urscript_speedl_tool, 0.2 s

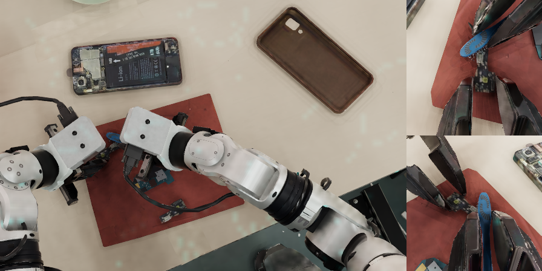R -110 911 240, -79 55 27, 33 0 94, 12. L -149 919 219, 56 76 33, 51 0 -86, 19. Camera 933, 0 97 26, 100 0 0

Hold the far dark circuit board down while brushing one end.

speedl(in_tool([-0.003, 0.041, -0.099, 0.00, 0.00, 0.00]), a=5) # right
rq_move(255) # right
speedl(in_tool([0.000, 0.000, 0.000, 0.00, 0.00, 0.00]), a=5) # left
rq_move(234) # left
